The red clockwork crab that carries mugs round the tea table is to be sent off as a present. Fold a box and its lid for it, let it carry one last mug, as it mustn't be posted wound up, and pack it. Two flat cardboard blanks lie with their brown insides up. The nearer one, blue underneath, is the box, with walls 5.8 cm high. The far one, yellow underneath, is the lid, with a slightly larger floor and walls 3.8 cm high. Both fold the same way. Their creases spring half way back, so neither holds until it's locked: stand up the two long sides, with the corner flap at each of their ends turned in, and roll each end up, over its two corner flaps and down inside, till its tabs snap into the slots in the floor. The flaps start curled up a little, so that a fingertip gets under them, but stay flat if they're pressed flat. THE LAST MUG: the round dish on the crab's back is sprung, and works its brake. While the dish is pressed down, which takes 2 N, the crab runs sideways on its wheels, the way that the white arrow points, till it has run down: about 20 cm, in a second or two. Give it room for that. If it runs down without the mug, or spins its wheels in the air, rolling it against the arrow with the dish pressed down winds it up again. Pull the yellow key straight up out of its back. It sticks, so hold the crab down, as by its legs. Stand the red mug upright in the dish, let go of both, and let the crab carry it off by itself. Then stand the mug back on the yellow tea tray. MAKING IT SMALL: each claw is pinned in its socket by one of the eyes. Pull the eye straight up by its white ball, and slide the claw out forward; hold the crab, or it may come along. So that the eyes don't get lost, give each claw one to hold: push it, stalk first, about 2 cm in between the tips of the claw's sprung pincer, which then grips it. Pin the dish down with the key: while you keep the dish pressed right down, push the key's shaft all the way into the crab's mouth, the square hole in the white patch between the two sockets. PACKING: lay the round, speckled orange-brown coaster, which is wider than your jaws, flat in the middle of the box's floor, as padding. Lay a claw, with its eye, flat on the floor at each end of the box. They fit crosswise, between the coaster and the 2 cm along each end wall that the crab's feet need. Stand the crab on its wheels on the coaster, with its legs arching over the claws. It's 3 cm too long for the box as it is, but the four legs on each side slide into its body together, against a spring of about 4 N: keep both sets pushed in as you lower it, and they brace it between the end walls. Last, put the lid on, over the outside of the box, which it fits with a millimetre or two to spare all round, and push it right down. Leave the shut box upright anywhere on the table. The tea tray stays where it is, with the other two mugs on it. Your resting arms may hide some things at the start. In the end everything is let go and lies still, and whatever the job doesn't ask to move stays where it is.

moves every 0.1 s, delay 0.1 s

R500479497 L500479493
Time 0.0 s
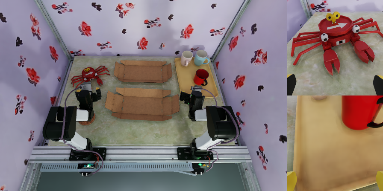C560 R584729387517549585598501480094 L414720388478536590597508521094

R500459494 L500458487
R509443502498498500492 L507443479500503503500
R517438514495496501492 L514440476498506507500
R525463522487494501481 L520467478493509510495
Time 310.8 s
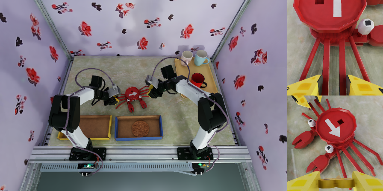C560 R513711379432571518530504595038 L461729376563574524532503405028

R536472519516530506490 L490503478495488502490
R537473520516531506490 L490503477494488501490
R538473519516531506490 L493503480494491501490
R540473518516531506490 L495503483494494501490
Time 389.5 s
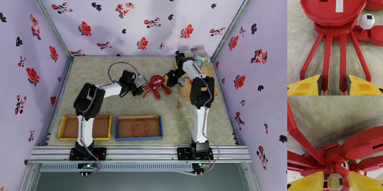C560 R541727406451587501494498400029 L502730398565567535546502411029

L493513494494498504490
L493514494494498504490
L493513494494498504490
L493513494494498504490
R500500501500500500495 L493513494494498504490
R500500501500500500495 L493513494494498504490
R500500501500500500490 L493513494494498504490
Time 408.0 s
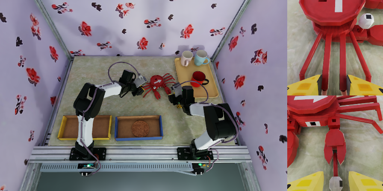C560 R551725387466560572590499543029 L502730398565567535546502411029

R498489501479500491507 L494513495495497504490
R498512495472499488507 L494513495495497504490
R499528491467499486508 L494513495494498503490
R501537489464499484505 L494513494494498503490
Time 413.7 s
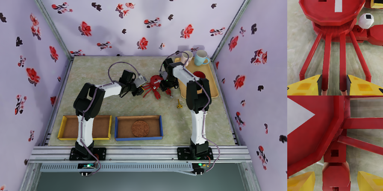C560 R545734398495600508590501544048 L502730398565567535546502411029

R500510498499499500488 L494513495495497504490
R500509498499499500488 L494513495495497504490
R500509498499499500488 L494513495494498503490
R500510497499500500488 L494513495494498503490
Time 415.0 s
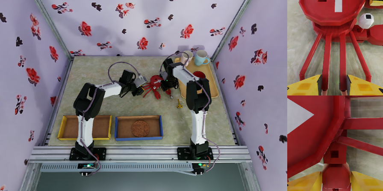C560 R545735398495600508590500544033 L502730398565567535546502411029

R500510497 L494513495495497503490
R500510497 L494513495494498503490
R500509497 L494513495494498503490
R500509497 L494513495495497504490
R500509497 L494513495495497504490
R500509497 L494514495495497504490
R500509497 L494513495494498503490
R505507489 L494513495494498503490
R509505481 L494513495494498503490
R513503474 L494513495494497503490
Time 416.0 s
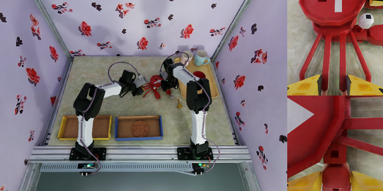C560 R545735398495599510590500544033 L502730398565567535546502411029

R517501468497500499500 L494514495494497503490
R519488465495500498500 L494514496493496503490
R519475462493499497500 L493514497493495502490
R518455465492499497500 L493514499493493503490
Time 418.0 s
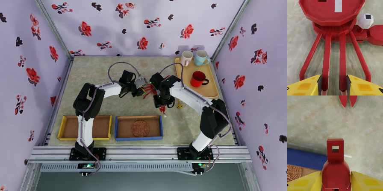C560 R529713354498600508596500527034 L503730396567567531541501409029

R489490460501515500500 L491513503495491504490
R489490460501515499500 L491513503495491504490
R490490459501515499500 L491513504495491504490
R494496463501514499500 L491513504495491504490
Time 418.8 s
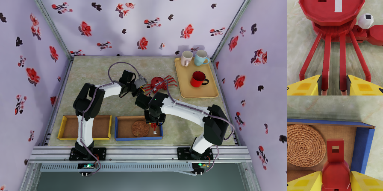C560 R518716331501600506600498510033 L503730396567567531541501409029

R502501499503506502500 L491513503495491504490
R503502502503504502500 L491513503495491504490
R503502502503503502500 L491513504495491504490
R502501503504502502500 L491513504495491504490
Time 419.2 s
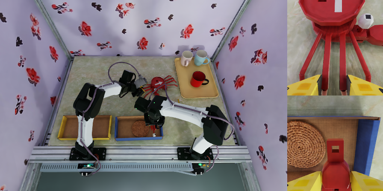C560 R518719329502600506600498505033 L503730396567567531541501409029

R502502503503502502500 L491513503495491504490
R502501503503501501500 L491513504495491504490
R502499502503501501500 L491513504495491504490
R502497502503501501500 L491513504495491504490
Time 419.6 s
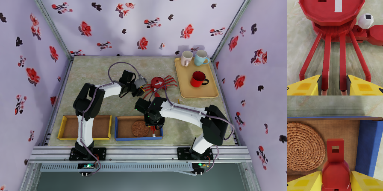C560 R518721329501600507600499505033 L503730396567567531541501409029

R503496502 L491513503495491504490
R503495502 L491513504495491504490
R503495502 L491513504495491504490
R503495501 L491513504495491504490
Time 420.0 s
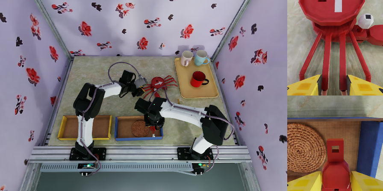C560 R517721330501600508600499504033 L503730396567567531541501409029

R504495501 L491513504495491504490
R504495501 L491513504495491504490
R504495501 L491513504495491504490
R504495501 L491513504495491504490
R504495501 L491513503495491504490
R503495501 L491513504495491504490
R503494501 L491513504495491504490
R503494501 L491513503495491504490
R502494501 L491513504495491504490
R502494501 L491513504495491504490
R503494501 L491513503495491504490
R502494501 L491513504495491504490
R502494501 L491513504495491504490
R502494501 L491513504495491504490
R502494501 L491513504495491504490
R503496505 L491513504495491504490
R503499510 L491513504495491504490
R503508509 L491513504495491504490
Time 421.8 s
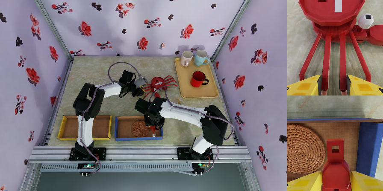C560 R518722330501600508600498504033 L503730396567567531541501409029

R502516507 L491513504495491504490
R502524505 L491513504495491504490
R500525505 L491513504495491504490
R499519506 L491513503495491504490
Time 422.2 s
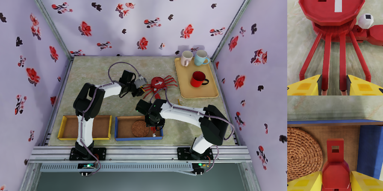C560 R519726330501600509600499503033 L503730396567567531541501409029

R498518506 L491513504495491504490
R499518506 L491513504495491504490
R500519505 L491513504495491504490
R501517505 L491513504495491504490
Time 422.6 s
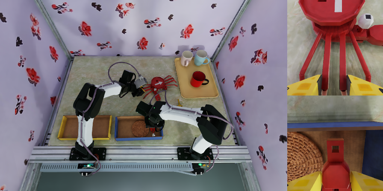C560 R518731331499600510600500503033 L503730396567567531541501409029

R501515505 L491513504495491504490
R501514505 L491513504495491504490
R502515504 L491513504495491504490
R503515504 L491513504495491504490
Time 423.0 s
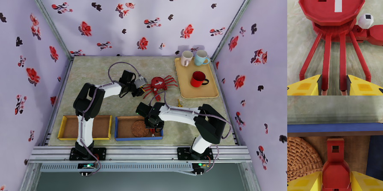C560 R518733331499599510600501503033 L503730396567567531541501409029

R503513504 L491513504495491504490
R503509504 L491513504495491504490
R502507504 L491513504495491504490
R503507504 L491513504495491504490
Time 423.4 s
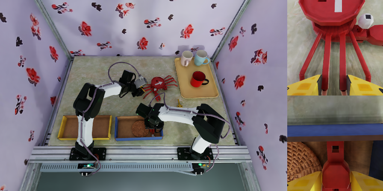C560 R517735331499599510600501503033 L503730396567567531541501409029

R504507503 L491513504495491504490
R504507503 L491513503495491504490
R504507503 L491513504495491504490
R504506503 L491513504495491504490
R504506503 L491513504495491504490
R504506503 L491513504495491504490
R504506503 L491513504495491504490
R504506503 L491513504495491504490
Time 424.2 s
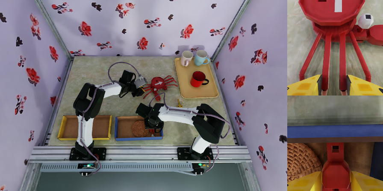C560 R517735331498599510600501503033 L503730396567567531541501409029

R504505502 L491513504495491504490
R502503501 L491513504495491504490
L491513504495491504490
L491513504495491504490
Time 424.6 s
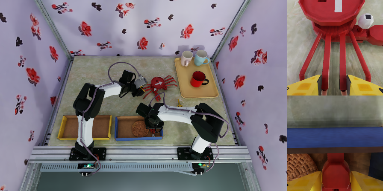C560 R518736332500600509600500504033 L503730396567567531541501409029

L491513504495491504490
R501503501 L491510504495490504490
R501504500 L491506504495489504490
R501504500500500500514 L491503504495488504490
R501504500500500499510 L491500504495487504490
R502503500500500499506 L491501505496487504490
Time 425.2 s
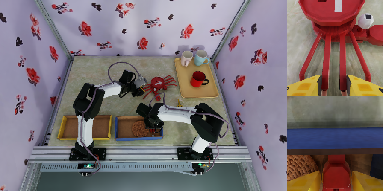C560 R518737332499600510600500504045 L503730395566568530542499409029

R502502500 L492502506497488503490
R501486500 L493502507499489503490
R501471499 L494503508499490503490
R501463499 L495503508500491503490
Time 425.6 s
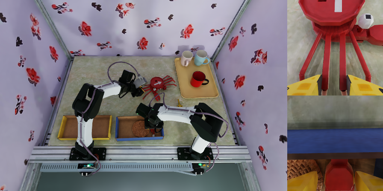C560 R518737332500600510600499504044 L502730395566569530544498410029

R501451500 L495503509500491503519
R504445498 L495503508500491503519
R506447496 L498498511501492501513
R508450500498494497500 L509482521508494496500
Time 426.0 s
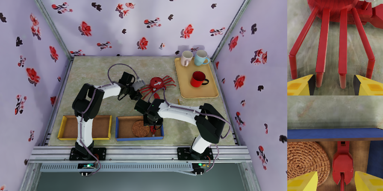C560 R516726333499599511600501504044 L497736391558577527548494412046

R510454504497488494500 L514476526511496493500
R511464509497482492500 L506464522512496492500
R511476510496478489500 L497453517512497492500
R512491504495482489500 L499452517512497492500
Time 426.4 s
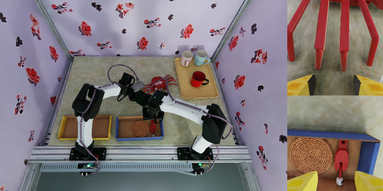C560 R515713337498599512599500514044 L495738389555580525550493413046

R511495503495483489500 L490449514513497491500
R509493504496483491500 L486448512516499490500
R506491507497483493500 L483450509516500490500
R505491509497483493500 L482449509517501489500
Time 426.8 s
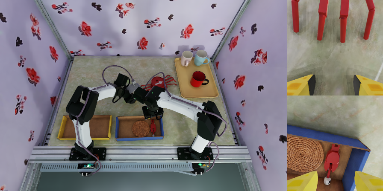C560 R517713340505599509595492530044 L486736384552582524552491415046

R506492509497483492500 L484449510518503488500
R506492509497483492500 L484452507517504488500
R506492508496482492500 L482453506517504488500
R507492508496482492500 L482453506517504489500
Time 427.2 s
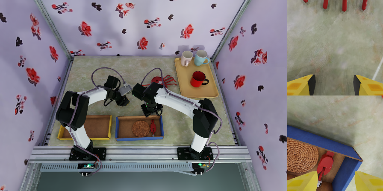C560 R517712345509599509587488547044 L473733377553581524553490416046

R506492508496482492500 L482455506517505489500
R506491510496480491495 L494457513517504490500
R506491512496478490495 L505461519517504491500
R506491514496476490500 L513464523517504491500
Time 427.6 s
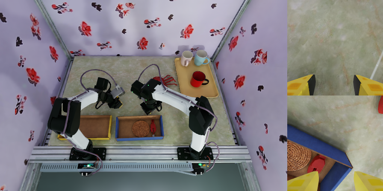C560 R517712349513599509578484560040 L465730372555580524552489415046

R507491514496475489500 L514464526517503491500
R508491514495474489500 L513464527517502491500
R508491514495474489500 L513464528517501492500
R508491514495474488500 L513464528517501492500
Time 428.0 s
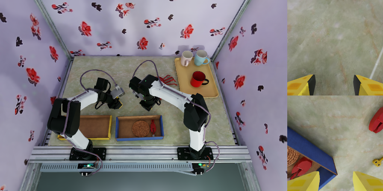C560 R517711355518598511561480577039 L466730371556580522550489414046

R508491514495474488500 L513464528517501492500
R507492514495474488500 L513464528517501492500
R508492514495474488500 L513464528517501492500
R508491514495474488500 L513464528517501492500
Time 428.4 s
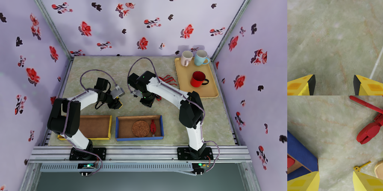C560 R517710361523596514539477589039 L466730371556580522550489414046

R508491514495474488500 L512466528516501492500
R507491514494474488500 L511470527515501493500
R507492514494474488500 L509475526513500495500
R507493515494474488495 L507479524512500496500
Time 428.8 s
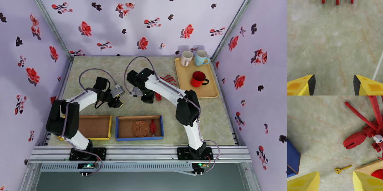C560 R517708368527594519514477596039 L467727372559577525549491413046

R508493514494474488495 L507480524512499496500
R507492514495474488500 L506480524512499496500
R506492515495474488500 L506480523512499496500
R506492515495474488500 L506480523512500496500
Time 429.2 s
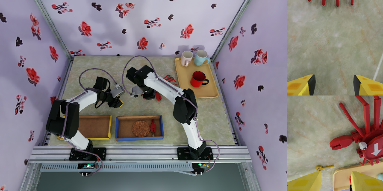C560 R517707374530592524488479597035 L467726373559577525548491413046

R506493516495474488500 L506481522511499496500
R506494515494474488500 L506481522511499497500
R504494516495474488500 L506481522511499497500
R503493517495474489500 L505481522511499497500
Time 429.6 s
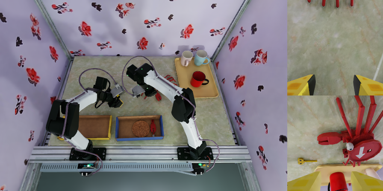C560 R518706381532590529460485590035 L467726373560576525548491413046

R502493518496474489500 L505481523511499497500
R501494519496474490500 L505481522511499497500
R500494521497474490500 L506481522511499497500
R499500523497474491495 L506481522511499497500
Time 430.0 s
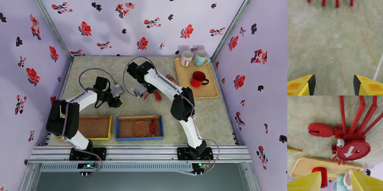C560 R519705385533588533440493580035 L467726373560576525548491413046

R498506524498474492495 L505481522511499497500
R499516520498481494500 L505481523511499497500
R500523514499487496500 L505481522511499497500
R499523509500492498500 L506481522511499497500
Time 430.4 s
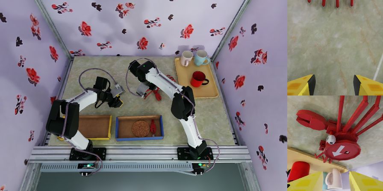C560 R520708391532587537424500565031 L467726373560576525548491413046

R497514507501495500500 L506482522511499497500
R497507507502497501500 L505481522511499497500
R498505506502499502500 L505481523511499497500
R500508504 L505481523511499497500
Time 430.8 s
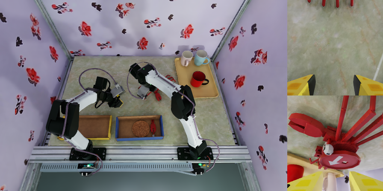C560 R519714393532587538421502561031 L467726373560576525548491413046

R501508502 L505481522511499497500
R500506502 L506481522511499497500
R500507502 L506481522511499497500
R500506502 L506481522511499497500
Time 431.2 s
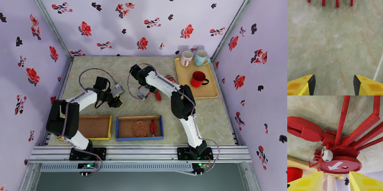C560 R520717393532587538421502561031 L467726373560576525548491413046

R500504502 L505482522511499497500
R500502501 L505481523511499497500
L505482521511499497500
L504484519510499497500
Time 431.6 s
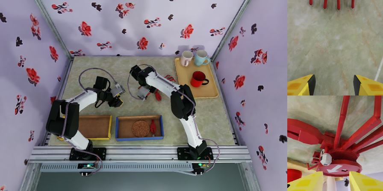C560 R520719394531587539421501561031 L467725374560576527548493413046

L504485518509499497500
L504486517508499497500
L504487516508499498500
L504487516508499498500
L504487516508499498500
L504487517508499498500
L504487517508499498500
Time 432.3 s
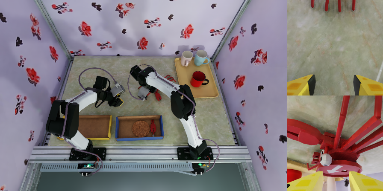C560 R520719394531587539421501561031 L468725374560575528548494413046

L503488516507499498500
L503489514507499498500
L502490513506499498500
L503491512506499498500
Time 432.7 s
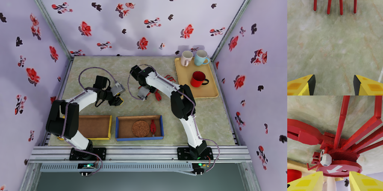C560 R520719394531587539421501561031 L468724375560574529548495413046

L503491512506499498500
L503491511506500498500
L502491511505500498500
L502491511505500498500
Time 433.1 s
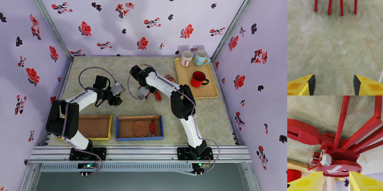C560 R520719394531587539421501561031 L468723376561574530549495413046

L503491510505500498500
L503492510505500499500
L503492510505500499500
L503492510505500499500
L502492511505499499500
L502492511505499499500
L502493510505499499500
L501493509504499499500
L501494509504499499500
L501494509504499499500
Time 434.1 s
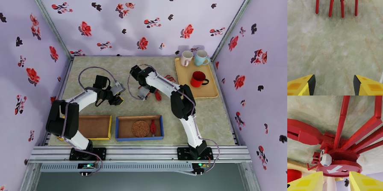C560 R520719394531587538421501561031 L468723376561573530549496413046

L502494508504500499500
L501494508504500499500
L501494508504500499500
L502494508504500499500
L502494508504500499500
L502494508504500499500
L502494508504500499500
R506504498 L502494508504500499500
R511508497 L502494508504500499500
R510507499 L502494507504500499500
R505506505 L501496505
R501506508504500502500 L501498503
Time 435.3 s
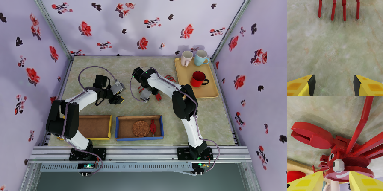C560 R524722392533587536421505561031 L468722378561572532549498413046

R501507506503499502500
R500505506503499502500
R500504507503500502500
R499503509503500502500
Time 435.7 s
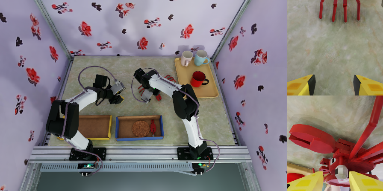C560 R526724392533587537421504561031 L469721378561572533549498413046

R499505509503500502500
R499506508
R499505506
R498503505
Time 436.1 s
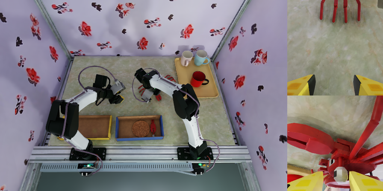C560 R526726393532587538421503561031 L469721378561572533549499413046

R497502505
R497501504
R498501504
R498501504
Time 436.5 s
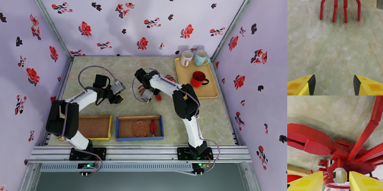C560 R526726394532587538421502561031 L469721379561572533549499413046

R498501504
R498501504
R498501504
R498501504
R498502503
R498502502
R499502501
hold
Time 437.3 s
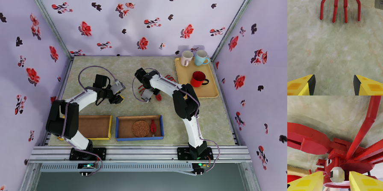C560 R526726394531587539421501561031 L469721379561572533549499413046

hold
hold
R500502500
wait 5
R500502500499500499495
R500502500499500499495
R500502500499500499490
R500502500499500499490
